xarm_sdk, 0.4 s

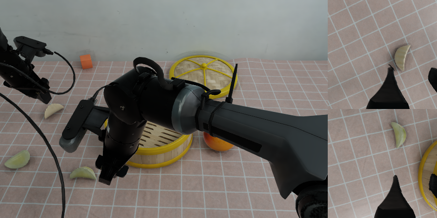R 332 106 94, 20 25 -95, 95 -27 13, 48. L 548 331 86, 31 -11 -94, -46 -88 -5, 54. Camera 5 12 532, 74 0 -68, -1 -100 -1
right.set_servo_cartesian([332.4, 105.9, 94.2, 172.2, -17.3, 76.3])
right.set_gripper_position(411)
left.set_servo_cartesian([547.7, 331.2, 85.8, -177.2, -19.1, -28.6])
left.set_gripper_position(462)

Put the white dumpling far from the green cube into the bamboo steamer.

right.set_servo_cartesian([353.0, 166.2, 90.9, 168.6, -20.9, 83.5])
right.set_gripper_position(400)
left.set_servo_cartesian([549.0, 329.4, 88.3, -177.3, -19.4, -29.3])
left.set_gripper_position(457)
